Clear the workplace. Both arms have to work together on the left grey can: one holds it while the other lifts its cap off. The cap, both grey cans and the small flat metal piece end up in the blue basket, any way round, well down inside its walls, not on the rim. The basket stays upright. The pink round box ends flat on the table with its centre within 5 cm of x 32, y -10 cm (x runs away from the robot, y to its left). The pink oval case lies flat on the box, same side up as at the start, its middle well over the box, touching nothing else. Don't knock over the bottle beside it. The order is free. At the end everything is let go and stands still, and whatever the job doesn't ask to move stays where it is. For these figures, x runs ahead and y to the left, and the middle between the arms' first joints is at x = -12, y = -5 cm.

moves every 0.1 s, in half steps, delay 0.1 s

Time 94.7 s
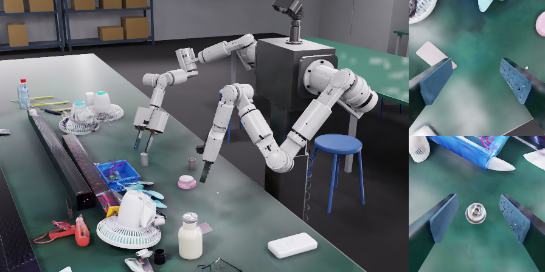C520 R429700753472586457416500554053e482630847 L499682643474596505518500598063e559652611

hold
hold
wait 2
R500508500
R501516498
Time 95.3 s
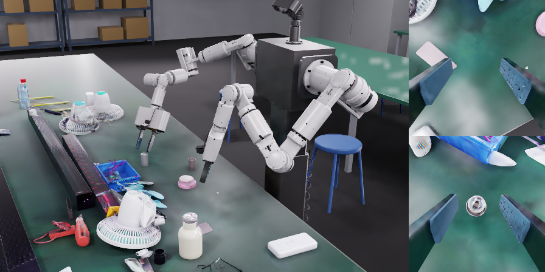C520 R430700754473586457415500553053e483630849 L499682643474596505518500598063e559652611

R503518499
R503516499
R500514500
R501512498
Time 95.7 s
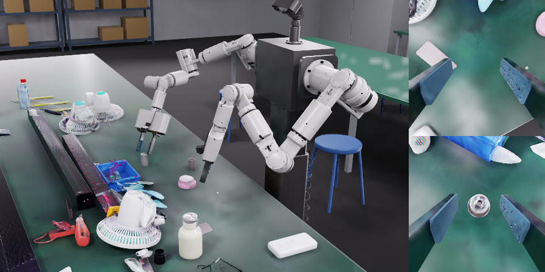C520 R431703753474586456415501553053e483631849 L499682643474596505518500598063e559652611

R501510498
R500508500
R502508501
R502508501
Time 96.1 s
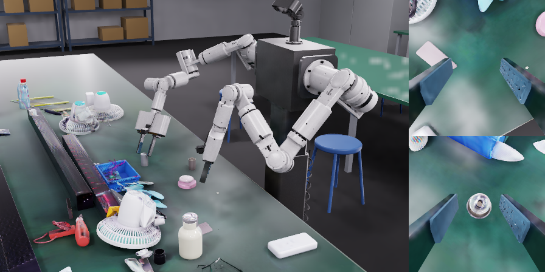C520 R431705753474586456415501553053e484632849 L499682643474596505518500598063e559652611

R500508500
R500508500
R500506500
R500506500
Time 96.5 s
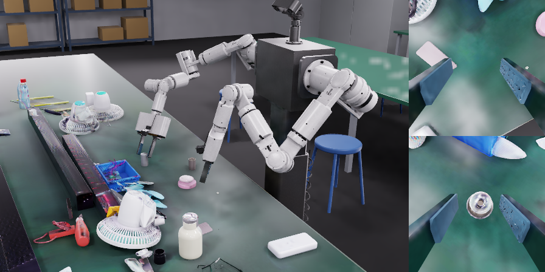C520 R431706753474586456415501553053e484633849 L499682643474596505518500598063e559652611

R501506498
R501506498
R500506500
R500504500
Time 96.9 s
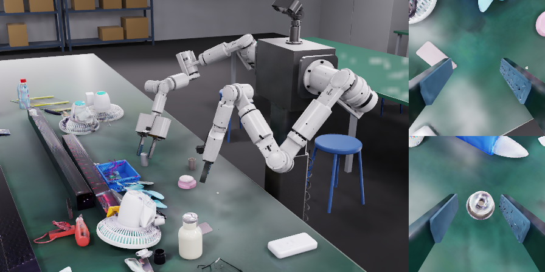C520 R431708753474586456415501553053e484633848 L499682643474596505518500598063e559652611

R502504501
R500506500
R500506500
R500504500
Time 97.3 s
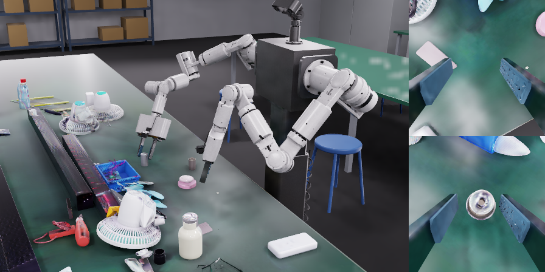C520 R431708753474586456415501553053e484634848 L499682643474596505518500598063e559652611

R500504500
R500504500
hold
hold
